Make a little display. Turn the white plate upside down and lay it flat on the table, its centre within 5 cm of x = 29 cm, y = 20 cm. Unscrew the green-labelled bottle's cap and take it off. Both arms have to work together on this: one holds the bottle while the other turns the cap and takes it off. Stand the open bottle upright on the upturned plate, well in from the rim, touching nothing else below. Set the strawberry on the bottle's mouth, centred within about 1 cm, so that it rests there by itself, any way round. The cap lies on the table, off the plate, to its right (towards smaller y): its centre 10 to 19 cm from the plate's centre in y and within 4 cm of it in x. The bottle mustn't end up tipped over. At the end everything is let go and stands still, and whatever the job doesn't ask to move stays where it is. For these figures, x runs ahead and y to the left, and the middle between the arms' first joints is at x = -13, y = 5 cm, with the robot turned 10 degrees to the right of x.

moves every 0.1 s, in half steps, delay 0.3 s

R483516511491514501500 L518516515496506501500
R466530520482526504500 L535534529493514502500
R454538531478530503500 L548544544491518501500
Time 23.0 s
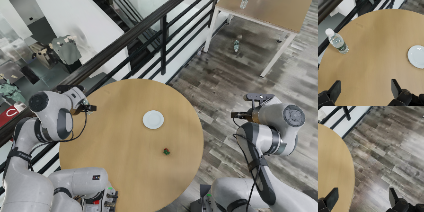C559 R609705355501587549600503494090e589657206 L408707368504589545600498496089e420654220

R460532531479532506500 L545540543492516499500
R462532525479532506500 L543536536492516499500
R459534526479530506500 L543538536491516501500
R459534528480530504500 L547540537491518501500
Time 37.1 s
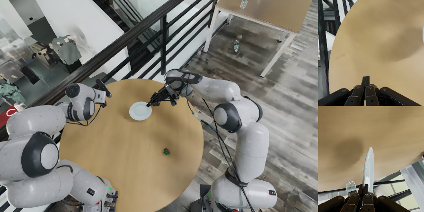C559 R484762408423557472511470405005e585664336 L413746408511589545563529428007e403629281

R483494475531484508496 L438500489513492481509
R483494475531482508496 L440508490513492479518
R485494476533482509496 L437514491513494479510
R483496475533484507496e495480484 L441524493515494480519
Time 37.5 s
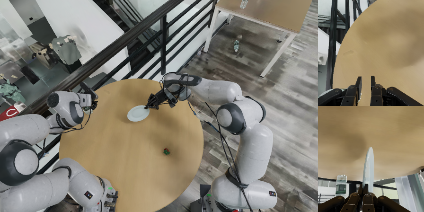C559 R480761402423558475526494404005e586659332 L400745405519582554571526435024e390633273

R483496475532484507496e493480483 L443528493515492480510
R481496475531482508496 L446530492513492481519
R482498477531482508496 L444532491513492481510
R486504478533484509496 L441530494513492481520
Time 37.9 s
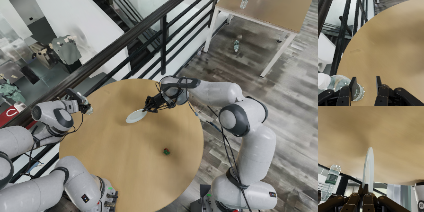C559 R477760396422559479539519410005e586656330 L387748403527573563578521441044e373642266

R484504478533484509496 L441532494515492482511
R482504477531484508496 L441534494515492482521
R484508478531482508496 L442536495513492481512
R484510480533482509496 L453540503514492477520
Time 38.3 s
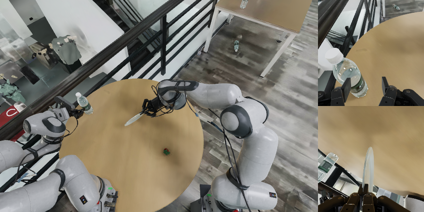C559 R473760390422559482549542423005e586654328 L375755400533562571585514449064e358657258

R484512480533484509496 L456542510516490478511
R484514480531484508496 L478542520515492482509
R482514479531484508496 L495540528512492485500
R482518483530482510496 L501522522504496493500
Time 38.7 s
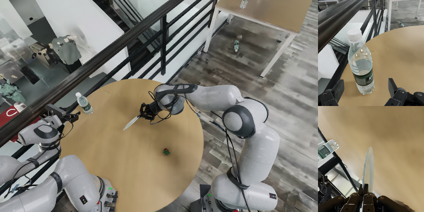C559 R470762385420559485555561443005e587654328 L365762400536549579590505456084e348677250

R485522482532482511496 L497510509
R485522482532484511496 L494502498
R486518485529486508496e508524520 L498502495
R489512490518490504496e501514511
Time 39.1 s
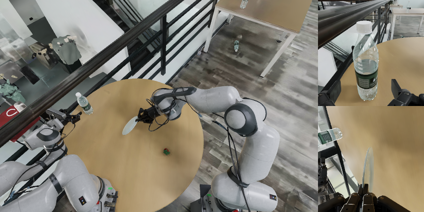C559 R467766380419557488558575467005e589657331 L364768404537540584592500460089e342694249

R489508494513492505496
R491508497515492505496
R491512495515494505496
R493510496513494505496
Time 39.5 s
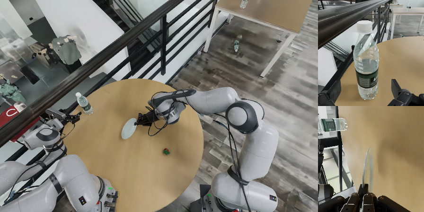C559 R464770376417555489556582487005e591662334 L363768404537540584591500460089e342693249

R493504496509496503496
R492504497509496503496
R494506498511494504496
R495506496509496503496
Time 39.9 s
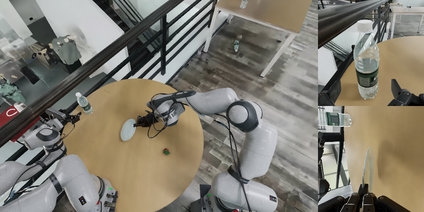C559 R463772374416554490554584498005e593666337 L363768403537540584591500460089e342693249

R497504501
R497498503
R497496503
R499498504
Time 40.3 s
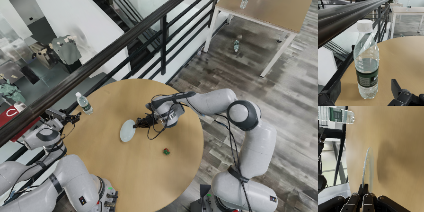C559 R462774373416553491553585505005e594668338 L363768403537540584591500460089e342693249

R499498504
hold
hold
hold
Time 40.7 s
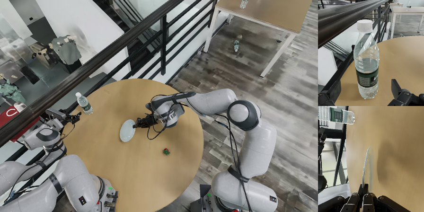C559 R462773373416553491553585506005e594669339 L363768403537540584591500460089e342693249

hold
R502518501499500502496 L505510516
R504534501499500504496 L511522531
R514548503500500506496 L515530548
R521548505499500508496 L514530551
R528544505500500506496 L512524544
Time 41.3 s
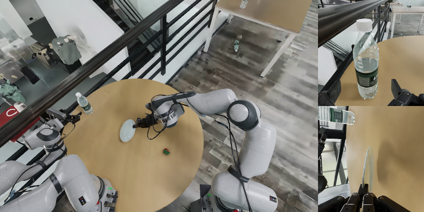C559 R462775373416553491552585505005e595670339 L364769405537541583591500459089e342693251

R528552503 L512520538
R527558503 L513518536
R521558501501498496494 L514518539
R515550499501498496493 L511516536
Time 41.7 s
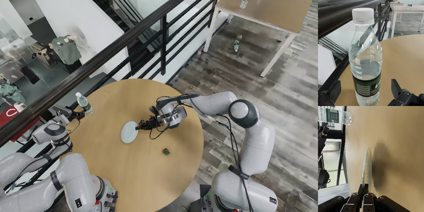C559 R466783374413548491547588504007e600680344 L367775414537541583591500459089e337699262

R511546498500500494492 L509514530
R509540499501500492491 L503508516500500500460
R509540499503500491490 L500502506500500500460
R511528499503500486514 L498498499500500500460
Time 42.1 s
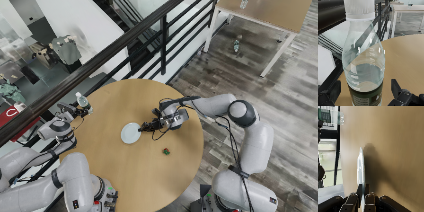C559 R470792375413548490548588505011e602685345 L371778421537541583591500459089e335703269

R513518498503500480507 L498498499500500500460
R522510499504498470510 L500498500500500500460
R526506498504498463508 L500500500501500498460
R523490500502498469500 L500486500501500498460
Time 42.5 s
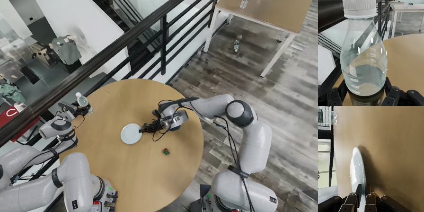C559 R471796375416553491553585505014e599684345 L371779422537541583591500459064e335704272

R527488501501500473500 L500474500500500500460
R528470499501500473500 L500464500
R522454499502498469500 L501464498
R508454496501498477500 L500478500
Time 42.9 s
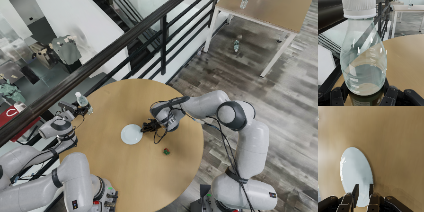C559 R475795375429570493570571508023e585668337 L371778423537541583591500460061e335703271

R504476495501500485500 L501494498
R516504501500500494500 L501504498
R514498507500500494500
R500484500500500494500
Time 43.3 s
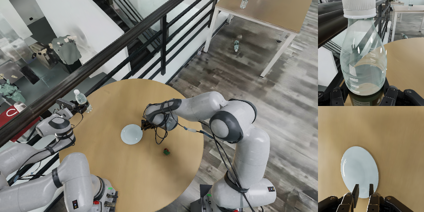C559 R477785375442581494581559509023e574652324 L371772423537541583591500460061e336698271

R501484498501500492500
R507490498501498492500
R508498501
R506502500
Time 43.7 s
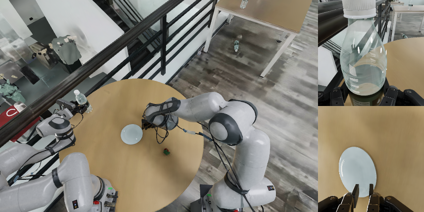C559 R478784376445583494583555509023e573651322 L371772422537541583591500460061e336698271

R504504499
R504504499
R502502501
hold
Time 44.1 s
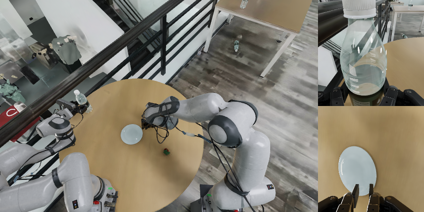C559 R479783375447585494584553509023e571649319 L371772422537541583591500460061e336698271

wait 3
R502482501499506496500 L518500489500508500490
R502462501497512490500 L536500481500514500490
R501436498497516484510 L544500471500518500490
R499428496496518482510 L543500468500520500490
R503442497496516486507 L536502474500516500490
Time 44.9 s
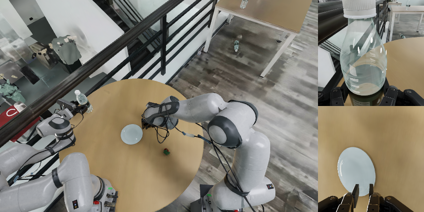C559 R479781376449586495585552506023e571648317 L373772422540541582590500456061e336698270

R505446498496516486506 L533504477499514502490
R508442503497518484506 L540504476497516501490
R503436499497518484505 L538504475497518501490
R499434497495518484507 L534502474497518501490
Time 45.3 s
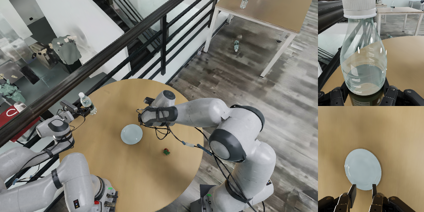C559 R479767376457590499590542494034e569640305 L382772417550540577584500445061e336697267

R504438501495520484507 L541502474499518502490
R501440503497518484505 L538502475499516502490
R489438496495518484507 L538504475497516501490
R482440496494520481507 L542504470497518501490
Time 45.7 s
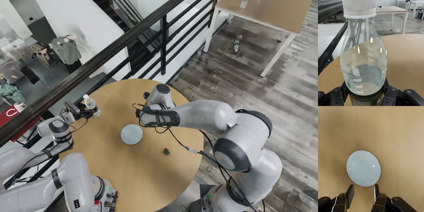C559 R479754376468595502593532480044e570636297 L390772412560540569576500435061e337694266

R480450502497516484507 L534504474499516502490
R473458499497516484505 L539504473499518502490
R463464498495520484500 L549504468498522499490
R442462495496520482500 L559506463497524501490
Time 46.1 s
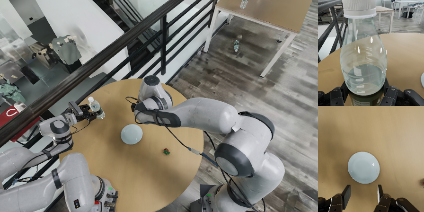C559 R476741375480598502592520467053e569636295 L399772407568540561567500426061e337692266

R440466496495518484500 L557506464499524502490
R442484497496516486500 L557506464499524502490
R439488498496514488500 L554506466497526501490
R450492498497510490500 L555508464497526503490
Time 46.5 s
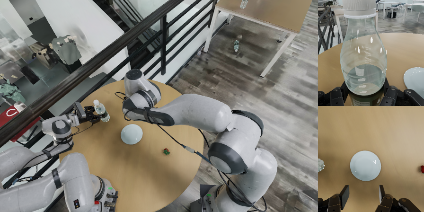C559 R468733374491600502588509453058e563639298 L410772401577540550554500416061e338691267

R461494497498508493500 L557508464497524503490
R483498500 L556506466499524502490
R496500501 L557504464499524502490
L554506466499524502490
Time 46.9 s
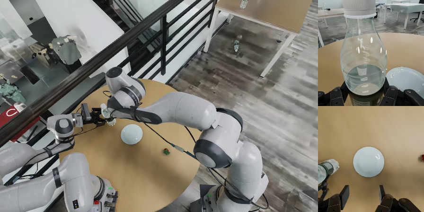C559 R456731373499600500584501445058e554646304 L422772394585540535538500407061e337690271

L554508466499524504490
L554508466497526503490
L554508466497526503490
L553506468499524502490
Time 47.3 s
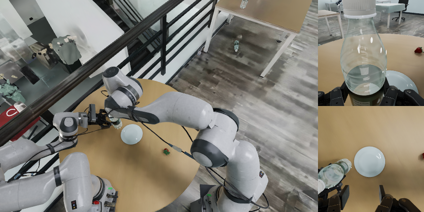C559 R455731373500600500583500444058e552647305 L434772387590539519521501402061e337689277

L548506470499522502490
L530506481499514502490
L522506486499510502490
L522506484499510502490
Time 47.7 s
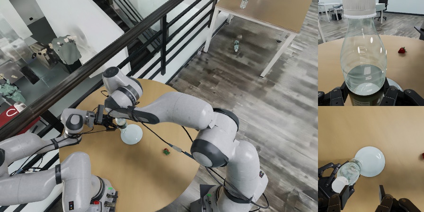C559 R455731373500600500583500444058e553647305 L446772379592540502502500400061e337688284

L527504482497512501490
L521506488499510502490
L508506494
L506504494499504502490
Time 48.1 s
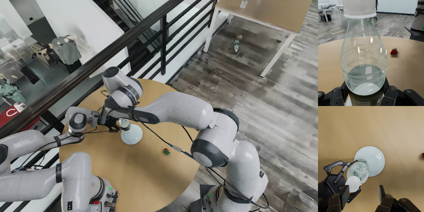C559 R455731373500600500583500444058e553647305 L452772376592540494493501400061e338689289

L510504491
L514504490497506501490
L513506492499506502490
L511506493499506502490
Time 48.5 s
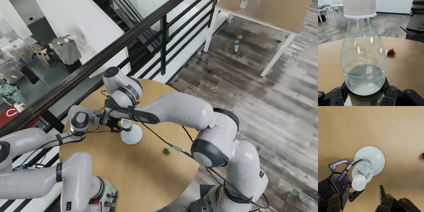C559 R455731373500600500583500444058e553647305 L455772374591540490489501401061e338689292

L508506496
L503504497
L498506499
L498506499
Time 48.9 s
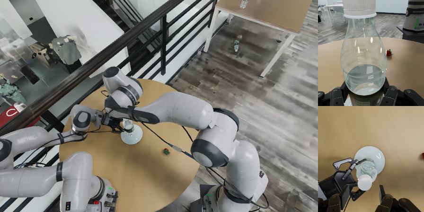C559 R455731373500600500583500444058e553647305 L457772373591540487485501401061e338689294

L498506499
L501504498
hold
hold
hold
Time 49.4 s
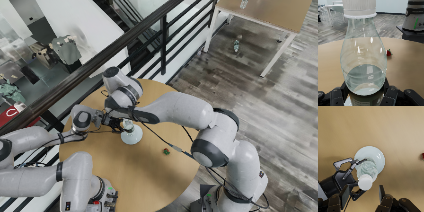C559 R455731373500600500583500444058e553647305 L457773373591540486485500401061e338689294

hold
R501516498
R501532498
R500540500
R499536504
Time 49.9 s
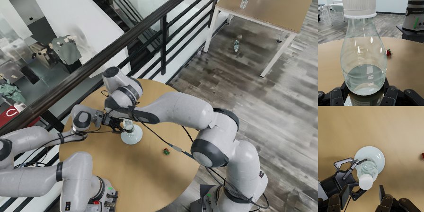C559 R455731373500600500583500444058e553647305 L457773373590541486485500401061e338689294

R499526504501500498489
R499524502501500498489
R497514501502500501460
R497506501502500501460
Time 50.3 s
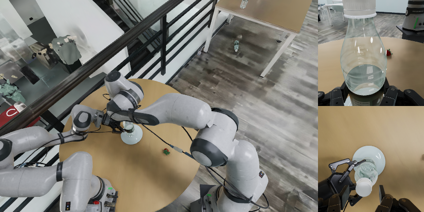C559 R455738373500600499583499444056e552648305 L457773373590541486485500401061e338689294

R499500502500500500460
R501500503501500498467
R501500503501452498470
R501500503501404498470
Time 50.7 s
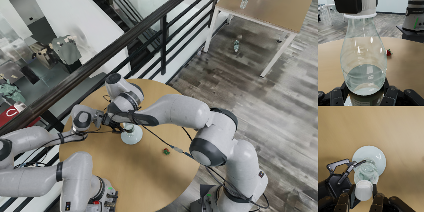C559 R455741373500600500583500444033e552648306 L457773373590541486485500401061e338689294

R501500503498390499470
R501500503498390499490
R499500502500394500490
R499500502500438500490
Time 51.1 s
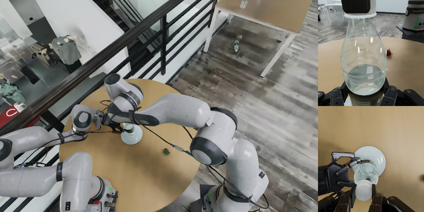C559 R455741373501600500599499487031e552649307 L458773373590541486485500401061e338689294

R499502502500436500490
R499502502500404500490
R501502503498392499490
R501494503498422499490
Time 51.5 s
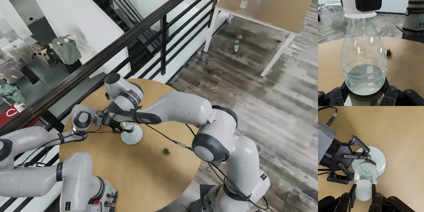C559 R455741373500600500587500550031e554649309 L457773373590541486485500401061e338689294

R501490503500452500490
R501484503500462500490
R501476503500462500490
R499472502500462500490
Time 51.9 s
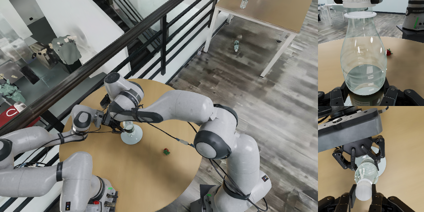C559 R455740373500600500540500592031e555650311 L457773373590541486485500401061e338689294

R500472500501462498490
R502484501501478498490e496498492
R501496503
hold
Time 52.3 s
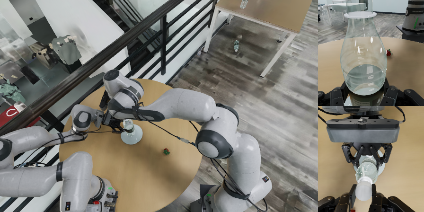C559 R455735373500600500511500599031e556649311 L457773373590541486485500401061e338689294

hold
hold
hold
hold
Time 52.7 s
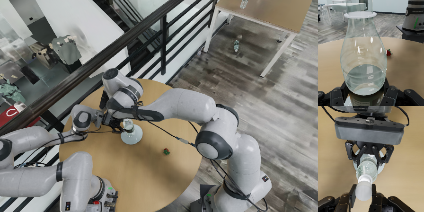C559 R455733373500600500505500600031e556649310 L457773373590541486485500401061e338689294

hold
R521500501500510500490 L500508500
R541498503500520500490 L500516500
R563498507500528500490 L499518502
R566500504499532502490 L501514504
R566510504499534502490 L501512504
R566514504500536500490 L501512503
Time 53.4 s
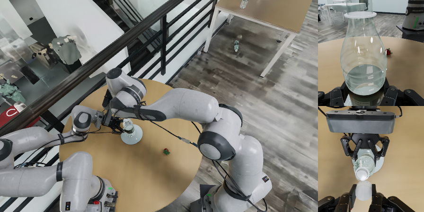C559 R461733374501600500516500599031e559646309 L457774372590540486485500401061e338689294

R563520502500536500490 L501508503500500500514
R558524503502536501490 L501504503499500502505
R556534504502536501490 L499504502499500502515
R552540503500536500490 L499504502499502502510
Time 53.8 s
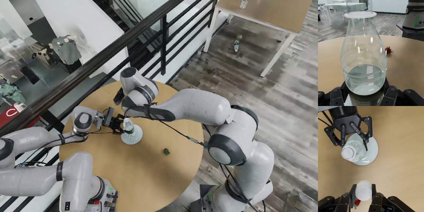C559 R474735376500600499541500591031e566640303 L457776372591540486485500401061e338690295

R542550502500536500490 L497500501500502500522
R537554502500536500490 L496498501500500500513
R528560499502534501490 L480490504500500500512
R521560501502532501490 L463482504
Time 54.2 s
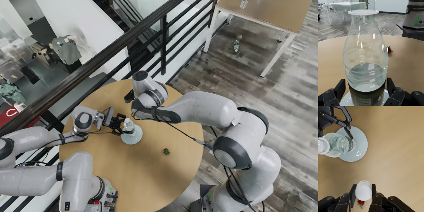C559 R486743377500600500564500577031e569638300 L457777373590541486485500401076e338691295

R513566500500528500490 L447474505
R508568503501526498490 L446472505
R503568503501524498490 L454472505
R500566500503522499490 L458472507
